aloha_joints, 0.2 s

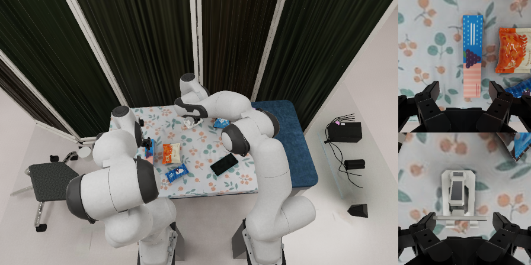R joints 17 44 13 -85 -11 128 44, 635 79 78, -1 0 -100, -83 -56 1, 85. L joints 23 -13 -11 -155 -3 142 -32, 390 341 155, 0 0 -100, 4 -100 0, 74. Camera -175 24 1226, 52 1 -85, -2 -100 -2
[0.403, -0.224, -0.185, -2.700, -0.059, 2.480, -0.556, 0.87, 0.295, 0.774, 0.230, -1.484, -0.194, 2.226, 0.771, 1.00]

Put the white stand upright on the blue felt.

[0.403, -0.224, -0.185, -2.700, -0.059, 2.480, -0.556, 0.87, 0.304, 0.784, 0.221, -1.479, -0.203, 2.243, 0.778, 1.00]
